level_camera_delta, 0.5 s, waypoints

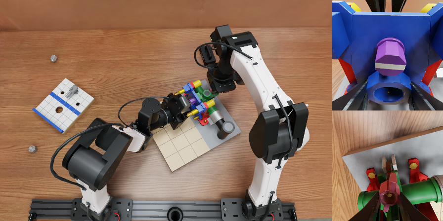R 169 753 368, -7 100 -3, 25 -1 -97, 22. L 83 789 318, 84 27 46, 48 0 -88, 44. Camera 888, 0 93 36, 100 0 0

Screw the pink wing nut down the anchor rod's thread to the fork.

R504501501500501498478 L500500500500500500456
